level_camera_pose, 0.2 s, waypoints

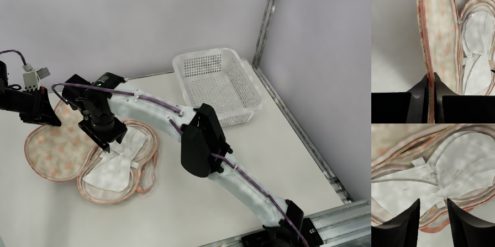R -222 627 440, -27 94 23, 62 -1 78, 40. L -395 595 504, 48 76 44, 88 -40 -26, 4. Camera 724, 0 77 64, 100 0 0
R445657360473594523562499578040 L401649376548576544588460474004

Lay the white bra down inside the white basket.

L401649376548576544588460474000
